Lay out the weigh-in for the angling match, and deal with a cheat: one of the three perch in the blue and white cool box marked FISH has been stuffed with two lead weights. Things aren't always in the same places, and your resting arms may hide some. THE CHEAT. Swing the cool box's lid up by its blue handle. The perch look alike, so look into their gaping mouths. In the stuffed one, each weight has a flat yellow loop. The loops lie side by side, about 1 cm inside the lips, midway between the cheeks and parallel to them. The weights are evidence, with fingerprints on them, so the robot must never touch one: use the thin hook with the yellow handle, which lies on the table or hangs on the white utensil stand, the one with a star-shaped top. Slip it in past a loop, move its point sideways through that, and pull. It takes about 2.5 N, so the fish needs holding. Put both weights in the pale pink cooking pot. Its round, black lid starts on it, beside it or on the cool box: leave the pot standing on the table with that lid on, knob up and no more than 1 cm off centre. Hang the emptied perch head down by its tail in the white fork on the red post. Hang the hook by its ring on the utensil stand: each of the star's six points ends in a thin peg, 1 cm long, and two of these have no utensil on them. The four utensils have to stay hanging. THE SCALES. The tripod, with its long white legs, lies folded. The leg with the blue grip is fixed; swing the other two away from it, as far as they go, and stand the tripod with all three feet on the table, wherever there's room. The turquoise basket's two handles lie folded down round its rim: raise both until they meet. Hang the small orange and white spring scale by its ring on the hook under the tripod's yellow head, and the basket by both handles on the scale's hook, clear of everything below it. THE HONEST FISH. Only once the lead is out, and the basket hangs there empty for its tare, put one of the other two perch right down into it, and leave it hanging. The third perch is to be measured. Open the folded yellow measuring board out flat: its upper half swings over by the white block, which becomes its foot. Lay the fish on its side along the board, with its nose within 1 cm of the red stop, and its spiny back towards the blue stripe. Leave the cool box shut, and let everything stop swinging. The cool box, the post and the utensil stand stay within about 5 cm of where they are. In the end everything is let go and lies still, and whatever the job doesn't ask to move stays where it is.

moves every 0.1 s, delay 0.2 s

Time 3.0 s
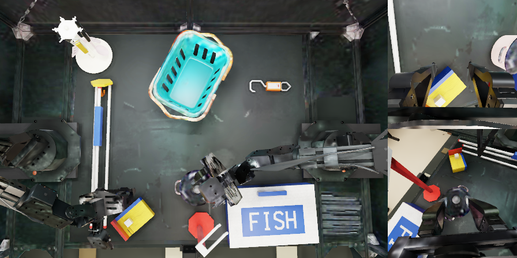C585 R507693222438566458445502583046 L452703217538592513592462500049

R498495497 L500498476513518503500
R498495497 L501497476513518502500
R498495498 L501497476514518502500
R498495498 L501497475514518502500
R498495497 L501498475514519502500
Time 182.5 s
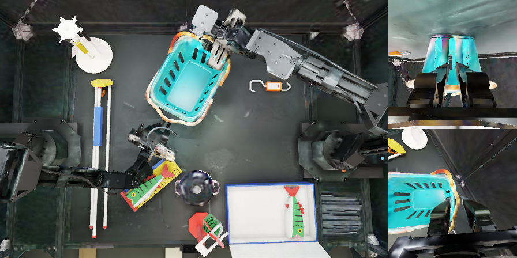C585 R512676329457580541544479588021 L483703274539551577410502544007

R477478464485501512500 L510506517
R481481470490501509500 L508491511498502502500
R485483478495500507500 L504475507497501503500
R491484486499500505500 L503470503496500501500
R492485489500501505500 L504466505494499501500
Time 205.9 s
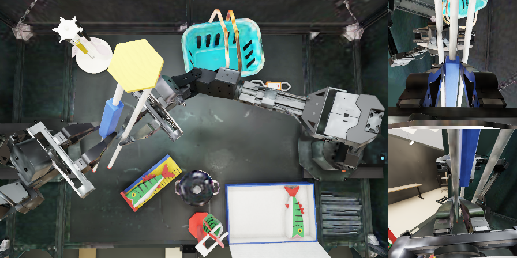C585 R463637256425483436435498576008 L463625261572535560435501576021

R514506500501497494500
R528512501503495487500
R526510502503496488500
R529510503504496487500
R536511504504495485500
R530509503504496488500
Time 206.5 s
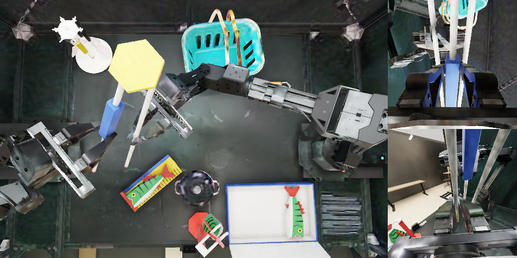C585 R471640257427495432432506573008 L463625261572535560436501576021

R532507504504496487500
R538507505504496485500
R532505504503497488500
R533503506504497487500
R538503507504496484500
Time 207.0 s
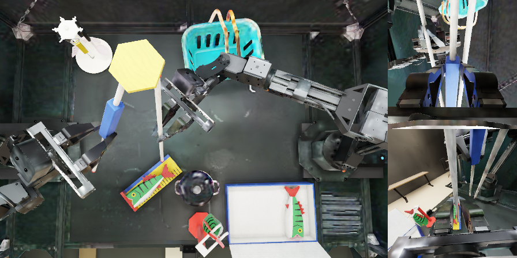C585 R485643259432513428430517569008 L463624261572535560436501577021

R532503506503497487500
R534501507503496487500
R538499508504496485500
R532499507504497487500
R533496507504496487500
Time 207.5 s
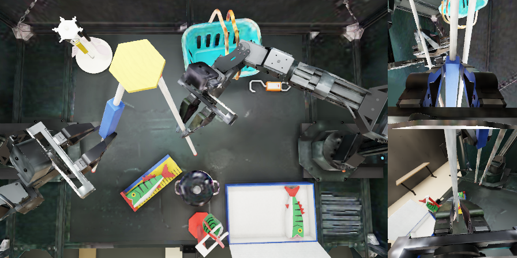C585 R499644261441530425431530566008 L463624261572535560436501577021

R537494509504496485500
R529494508503497489500
R523493507503497491500
R522491507503497491500
R525489509503497490500
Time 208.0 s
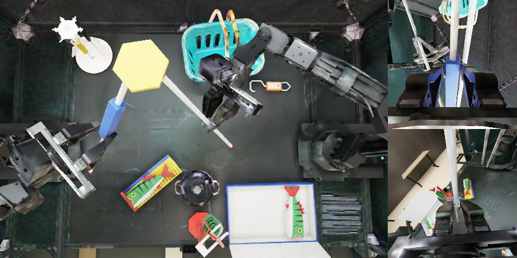C585 R511642264452543423434541563008 L463624261572535560436501577021

R526489509503497490500
R518492507503498494500
R513496506502499496500
R511499507502500498522 L498501502
R510501507502500498522 L497501502
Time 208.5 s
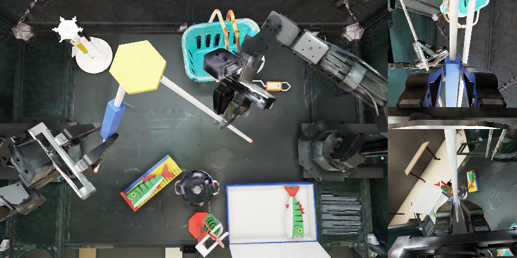C585 R516638265460549422436546562008 L464624260573534559436502577021

R507500506501501499514 L498501501
R504499504
R503499504 L500502499
R503499504
R503499504
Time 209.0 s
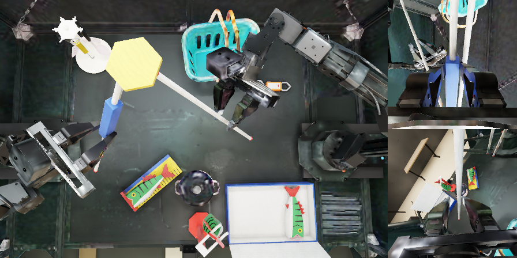C585 R518638266462551423437547562029 L463624261572534560435502576021

R505493517500502503500
R507487531500503505500
R507484535500503507500
R490493531498503513500
R474501526497504518500
R462505518495505520500
R458505513495505520500
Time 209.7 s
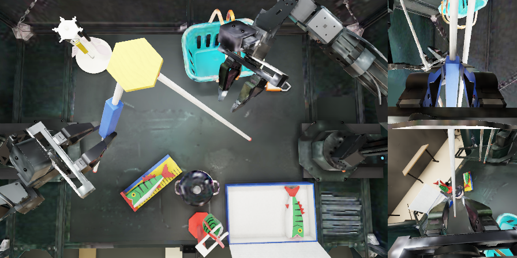C585 R517634277452543424433538564029 L463624261572535560435501576021

R467504508496503515500
R466504500495503513500
R461504494495502514500
R458504492495502515500
R458503491495502515500
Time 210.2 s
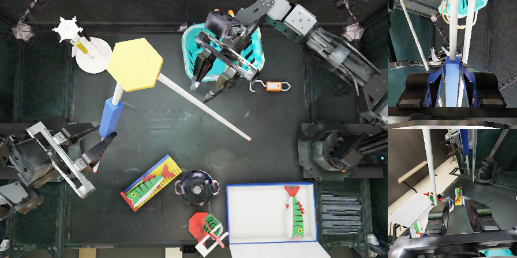C585 R501636280439525425429525566029 L463624261572535560435501576021

R457501491496503515500
R457501491496504515500
R457500490497504516500
R458501491497504515500
R462500493498504514500
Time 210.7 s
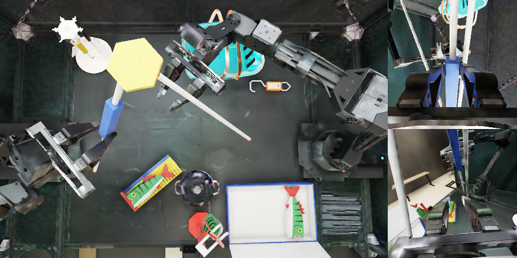C585 R485637276432507427428514568029 L463624261572535560435501576021

R475499495498503509500
R479499495498503508500
R481499495499503508500
R481500494499502507500
R484499494499502506500
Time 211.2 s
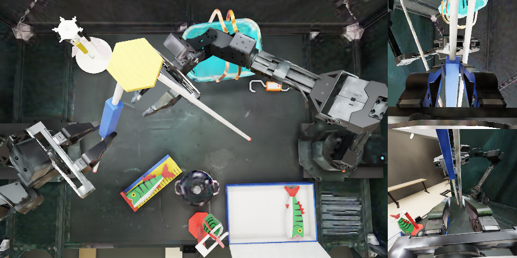C585 R471637274428493432431504572029 L463624261572535560435501576021

R487500495499501505500
R489498496499501505500
R490499496500501504500
R490499495500501504500
R490498495500501504500
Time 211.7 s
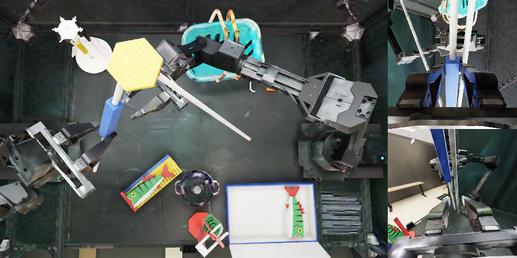C585 R466637272427487433433500574029 L463624261572535560435502576021

R492498495500500503500
R495498496
R498498498
R499499498
R499500498
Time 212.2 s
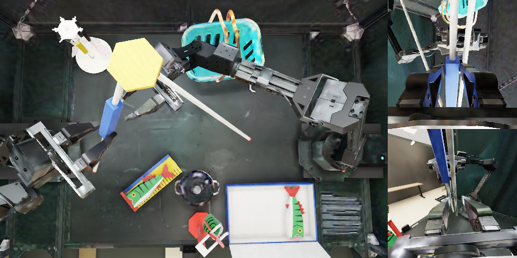C585 R463637272426485434434499575029 L463624261572535560435502576021

R499499498
R499499498
R499499498
R499499498
R499499497
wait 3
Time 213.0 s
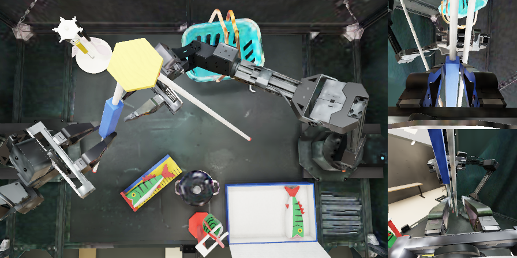C585 R463637271427484434433498575029 L463624261572535560435502576021

hold
R495499494498507498500
R491498490495512495500
R493496488496510496500
R495490488498505499500
R495491493
R495492495
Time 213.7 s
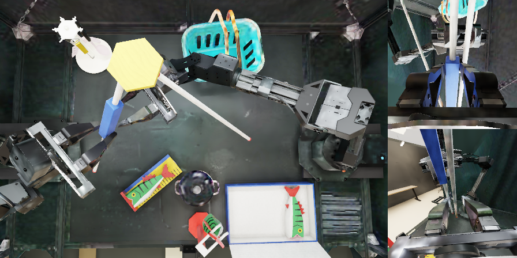C585 R459639268420485442441504581029 L463624261572535560435502576021

R495491495
R495493494
R495496496
R495499496
R494500496
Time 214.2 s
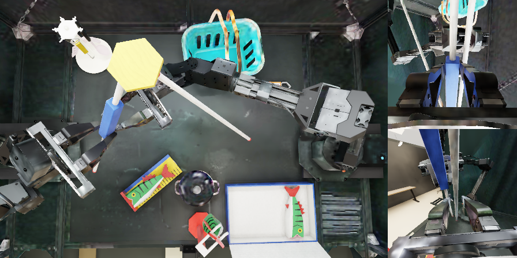C585 R457636266419485444443503582029 L463624261572535560435502576021

R496500497
R498501499
hold
hold
hold
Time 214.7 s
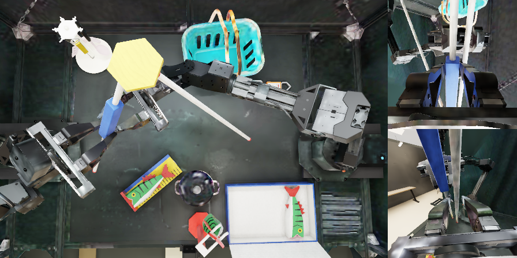C585 R455636264419485444443503582029 L463624261572535560435502576021

hold
R500500501500500499477
R500500501500500499477
R500500501500500500488
hold
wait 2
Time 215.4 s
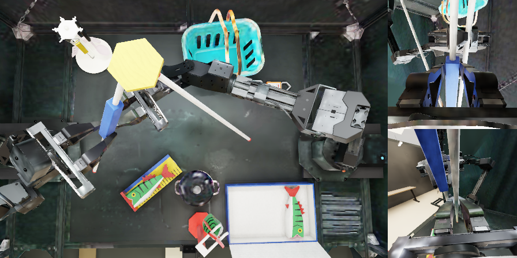C585 R455636264419485443442504582007 L463624261572535560436502576021

R503506515507502498500
R505511529513504496500
R505510528512503496500
R507509534513505496500
R508509538515506495500
R507506532512505496500
R509504534513505496500
